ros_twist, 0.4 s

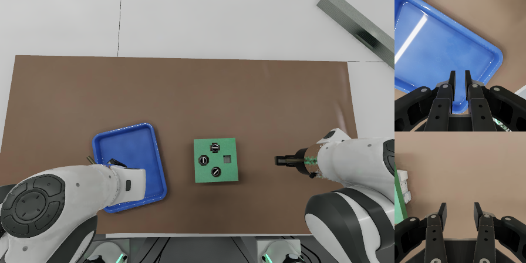R 452 -307 166, 0 0 -100, -1 -100 0, 41. L 403 198 191, 0 -1 -100, -71 -70 1, 16. Camera 461 8 751, 15 -2 -99, 0 -100 2

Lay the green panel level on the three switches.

right_twist: {linear: {x: 0.001, y: 0.001, z: 0.000}, angular: {x: 0.00, y: 0.00, z: 0.00}}
right_gripper: {position: 0.040}
left_twist: {linear: {x: 0.000, y: 0.000, z: 0.000}, angular: {x: 0.00, y: 0.00, z: 0.00}}
left_gripper: {position: 0.016}
